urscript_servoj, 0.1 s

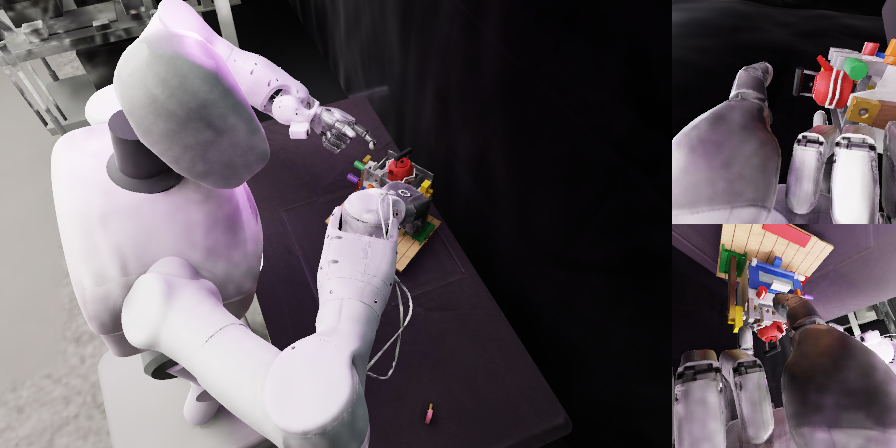R joints 141 -55 -42 123 -70 6 -29, 443 -113 302, 20 18 -96, -97 -8 -21, 37, tips -53 -70 197, -49 -116 197, -27 -77 96, -7 -80 91, 11 -88 81. L joints 108 -60 -42 95 12 9 15, 486 152 256, 6 -99 11, 65 -4 -75, 67, tips -57 57 196, -57 136 197, -27 77 97, -6 80 92, 12 87 83. Camera 120 -559 1063, 22 52 -83, 92 -40 -1
servoj([2.4579, -0.9684, -0.7276, 2.1425, -1.2243, 0.1119, -0.5074]) # right
rq_move(154) # right
set_thumb([-0.053, -0.070, 0.197]) # right
set_index([-0.049, -0.116, 0.197]) # right
set_middle([-0.027, -0.077, 0.096]) # right
set_ring([-0.007, -0.080, 0.091]) # right
set_little([0.011, -0.088, 0.081]) # right
servoj([1.8774, -1.0452, -0.7352, 1.6614, 0.2166, 0.1604, 0.2590]) # left
rq_move(78) # left
set_thumb([-0.057, 0.057, 0.196]) # left
set_index([-0.057, 0.136, 0.197]) # left
set_middle([-0.027, 0.077, 0.097]) # left
set_ring([-0.006, 0.080, 0.092]) # left
set_little([0.012, 0.087, 0.083]) # left

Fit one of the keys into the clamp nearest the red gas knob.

servoj([2.4820, -1.2055, -0.8169, 2.2220, -1.3235, 0.0807, -0.5027]) # right
rq_move(165) # right
set_thumb([-0.053, -0.071, 0.197]) # right
set_index([-0.049, -0.115, 0.197]) # right
set_middle([-0.027, -0.077, 0.097]) # right
rq_move(70) # left
